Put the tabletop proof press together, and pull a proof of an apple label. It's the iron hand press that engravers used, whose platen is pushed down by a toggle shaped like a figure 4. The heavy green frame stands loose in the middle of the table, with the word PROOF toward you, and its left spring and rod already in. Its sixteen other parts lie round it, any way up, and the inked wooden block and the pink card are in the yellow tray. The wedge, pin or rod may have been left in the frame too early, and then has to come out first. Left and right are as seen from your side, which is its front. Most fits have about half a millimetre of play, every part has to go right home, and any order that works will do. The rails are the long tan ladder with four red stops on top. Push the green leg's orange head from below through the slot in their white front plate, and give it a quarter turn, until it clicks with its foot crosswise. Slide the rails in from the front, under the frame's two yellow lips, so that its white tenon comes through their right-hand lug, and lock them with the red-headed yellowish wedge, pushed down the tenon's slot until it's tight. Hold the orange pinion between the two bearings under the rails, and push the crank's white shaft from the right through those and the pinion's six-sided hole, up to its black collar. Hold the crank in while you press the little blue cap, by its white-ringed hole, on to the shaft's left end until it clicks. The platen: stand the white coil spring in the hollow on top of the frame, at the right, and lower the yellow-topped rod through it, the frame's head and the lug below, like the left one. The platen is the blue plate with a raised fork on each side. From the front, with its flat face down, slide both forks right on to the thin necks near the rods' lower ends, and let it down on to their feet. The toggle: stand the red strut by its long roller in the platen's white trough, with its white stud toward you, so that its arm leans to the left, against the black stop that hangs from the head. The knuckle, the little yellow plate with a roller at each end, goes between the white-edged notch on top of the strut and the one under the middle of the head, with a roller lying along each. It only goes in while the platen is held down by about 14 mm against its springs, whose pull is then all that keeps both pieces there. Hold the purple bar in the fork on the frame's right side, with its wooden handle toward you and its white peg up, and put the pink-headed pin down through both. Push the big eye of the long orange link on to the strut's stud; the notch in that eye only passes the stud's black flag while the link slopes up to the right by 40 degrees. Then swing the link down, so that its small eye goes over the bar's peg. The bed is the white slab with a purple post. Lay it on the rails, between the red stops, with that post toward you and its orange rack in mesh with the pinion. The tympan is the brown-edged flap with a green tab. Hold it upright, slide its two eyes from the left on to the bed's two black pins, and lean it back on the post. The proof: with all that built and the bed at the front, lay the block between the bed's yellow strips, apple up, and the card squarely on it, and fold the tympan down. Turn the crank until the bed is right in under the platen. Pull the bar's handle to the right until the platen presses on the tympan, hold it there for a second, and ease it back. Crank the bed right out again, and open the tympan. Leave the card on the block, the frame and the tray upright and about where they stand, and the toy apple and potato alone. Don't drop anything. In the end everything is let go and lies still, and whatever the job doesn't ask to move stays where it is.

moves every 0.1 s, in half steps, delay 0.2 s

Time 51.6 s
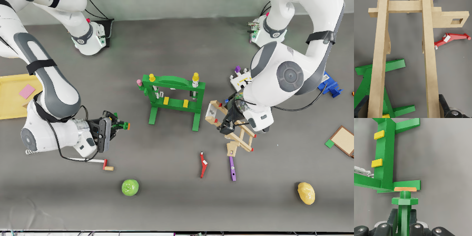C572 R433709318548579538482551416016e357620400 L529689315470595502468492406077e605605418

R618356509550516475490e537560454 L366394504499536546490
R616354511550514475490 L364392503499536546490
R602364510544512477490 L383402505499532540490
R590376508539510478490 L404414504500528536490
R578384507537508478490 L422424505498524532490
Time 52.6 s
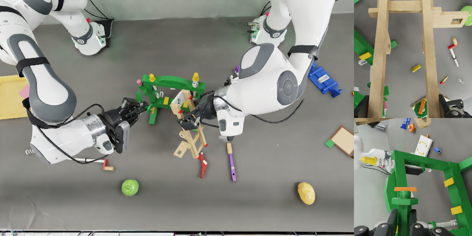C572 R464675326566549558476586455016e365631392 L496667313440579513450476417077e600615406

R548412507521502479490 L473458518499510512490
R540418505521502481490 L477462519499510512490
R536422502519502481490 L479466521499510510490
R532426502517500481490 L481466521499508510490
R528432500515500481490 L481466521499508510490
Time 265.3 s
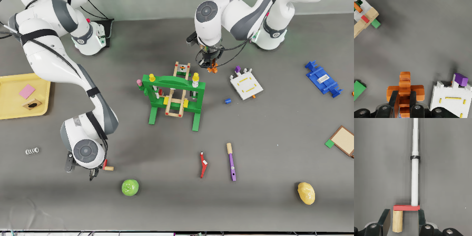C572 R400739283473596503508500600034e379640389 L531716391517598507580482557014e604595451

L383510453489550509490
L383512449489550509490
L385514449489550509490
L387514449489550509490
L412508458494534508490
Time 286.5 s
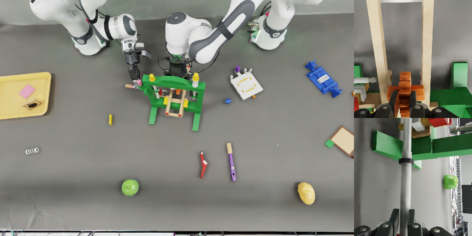C572 R435747380512541409492410458012e392606435 L491732373499597477599497484015e590608421

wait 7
L502502500
L502504502
L502508502
L502512502
L502516502
L500518502
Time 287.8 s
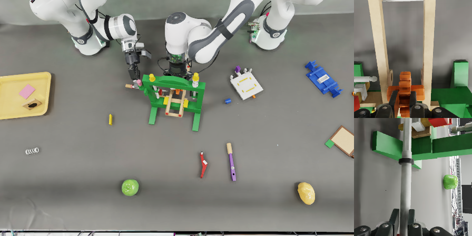C572 R435747380512541409492410458012e392606435 L491732373499597477599497484015e590608421

L500522502
L502526502
L502528502
L502524500
L502522500
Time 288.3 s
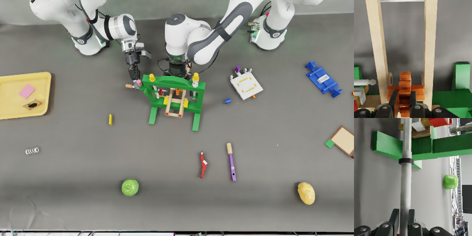C572 R435747380512541410492410458012e392606435 L491735373500597477599497484015e589609420

L502522500
L502520498
L502520498
L502522498
L502520498
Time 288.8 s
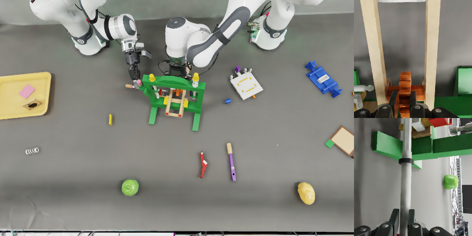C572 R435747380512541410492410458012e392606435 L491739373500597477599497484015e588611419

L502522500
L502522500
L502518498
L502516498
L502510498
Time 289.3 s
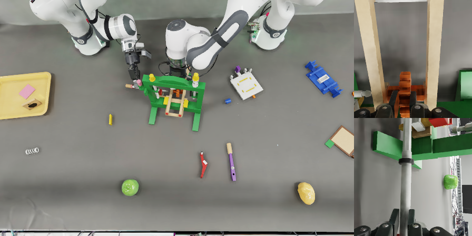C572 R435747380512541410492410458012e392606435 L491742374500597477599497484015e587612418

L502506498
L502504498
hold
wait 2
R502500500
R504500500
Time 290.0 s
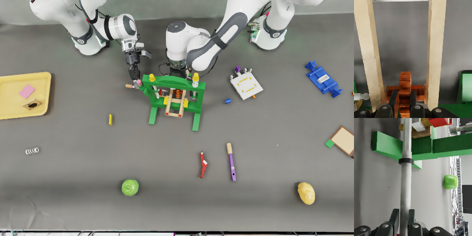C572 R435747380512541410492410458012e392606435 L491743373499597477599497485015e586613417

R508500501
R512500501
R516500501
R518500501
R520500501
R518502501
R516502499
R512504499
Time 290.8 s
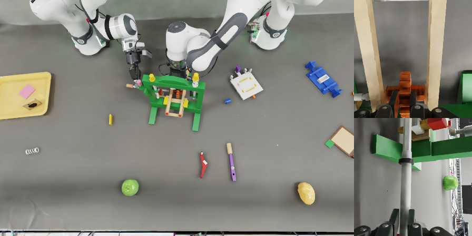C572 R437747380512541410492410458012e392606435 L491744373499597477599497485015e586613417

R510504501
R508504501
R508504501
R508504501
R506506500
R504506500
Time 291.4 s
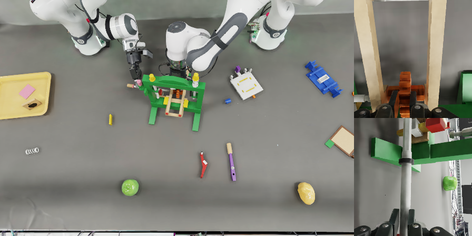C572 R438746380512541409491410458012e392606436 L491744373499597477599497485015e586613417

R502508500
R500508500
R500508500
R500508500
R500506500
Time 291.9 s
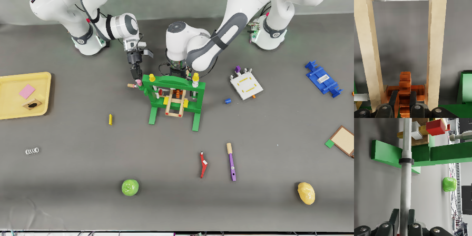C572 R438746380512541409492410458012e393606435 L491744373499597477599497485015e586613417

hold
hold
R498496496
R498496496
R498496496
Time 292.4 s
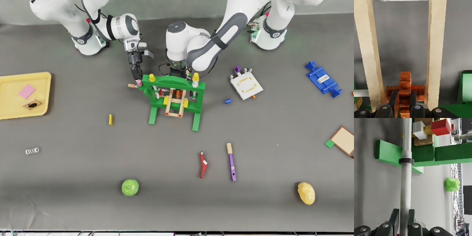C572 R439748381512542410492410457012e393607435 L491744373499597477599497485015e586613417

R496496496
R496496498
R498498498
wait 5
R502498498
R506498498
R508498499
R512498497
R516498497
R518500497
R522502497
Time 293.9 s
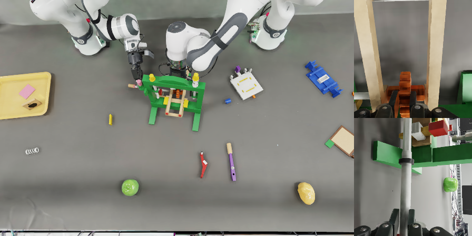C572 R439747380512541409492410458012e393607435 L491744373499597477599497485014e586613417

R524502500
R524504500
R526502500
R528504500
R526504500
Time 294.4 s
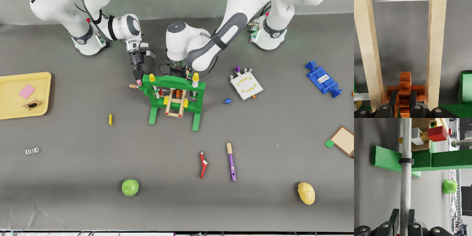C572 R441747379512541409493409458012e394607434 L491744373499597477599497484014e586613417

R528504500
R532502500
R532502498
R532502498
R532502498
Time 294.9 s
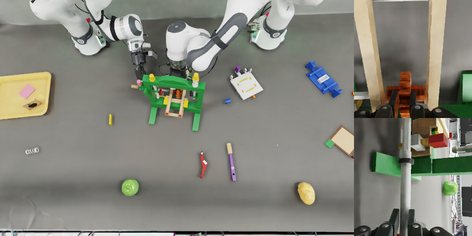C572 R444747379511541409493409458012e395608434 L491744373499597477599497485014e586613417

R530502500
R530502500
R530502500
R530502500
R530502500
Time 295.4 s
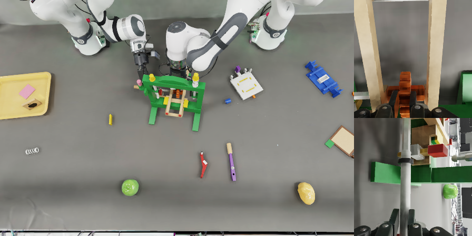C572 R447747378511541410493409458012e396609433 L491744373499597477599497485014e586613417

R530502500
R528502500
R524502502
R520502501
R516500503
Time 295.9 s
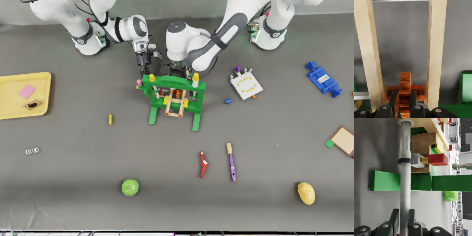C572 R450747378511541410493410458012e397610432 L491744373499597477599497485014e586613417

R512500503
R512500503
R512500503
R510500503
R510500503
R508500503
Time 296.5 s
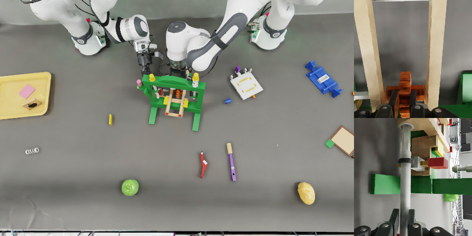C572 R452747378511541410492410458012e397610432 L491744373499597477599497485014e586613417

R504500502
hold
hold
hold
R500500500
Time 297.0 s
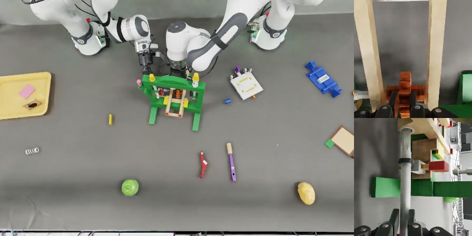C572 R453747378511541410492410458012e398610432 L491744373499597477599497485014e586613417

hold
R504500500
R506500498
R510498499
R512498497
R516498497
R518498495
R520498495
R522498493
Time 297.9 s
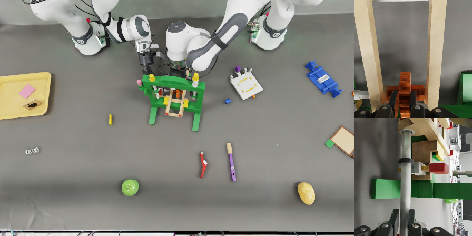C572 R453747378511541410492410458012e398611432 L491744373499597477599497485014e586613417

R524498494
R526498494
R526498494
R526498494
R524498494
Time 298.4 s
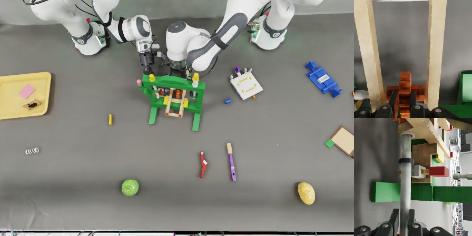C572 R455747378511541410492410458012e398611431 L491744373499597477599497485014e586613417

R522498493
R520498493
R516498495
R516498495
R516498495
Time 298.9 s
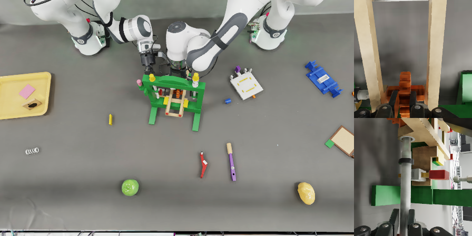C572 R456747377511541410492410458012e399611431 L491744373499597477599497485014e586613417

R514498495
R514498495
R514498495 L500498500500502500514
R514498495 L500498500500502500508
R514498495 L500498500500502500508
R512498497 L496496500
R504502498 L498496500
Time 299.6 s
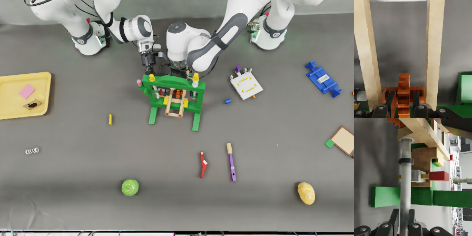C572 R457747377511541409492410458012e399612431 L492744373499597477599497485022e586613417

R496502500 L496494500
R492502499 L496494500
R492502499 L496494500
R492502499 L496494500
R492502499 L496494500
R492502499 L498494500
R492502499 L498494500
R492502499 L498494500
R492500499 L498494500
R494500500 L498496500
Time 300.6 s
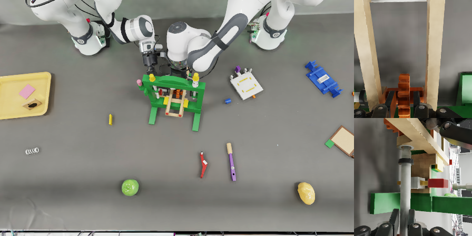C572 R459747377511541409492410458012e400612431 L492744373499597477599497484022e586613417

R494500500 L498498500
R496500500
R496500500
R496500500
R496500500
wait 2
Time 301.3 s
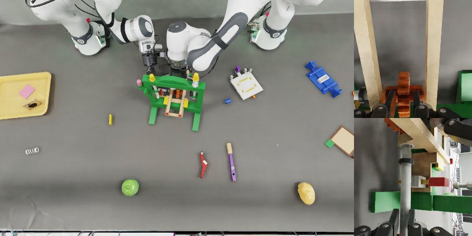C572 R458747377511541410492410458012e400612431 L492743373499597477599497484022e586613417

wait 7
R502496500
hold
hold
R502496500
R504496500
R504498500
R504498500
R504498500
R504498500 L498494502
R504498500 L498488504
L499470508
L501452512
L505436514
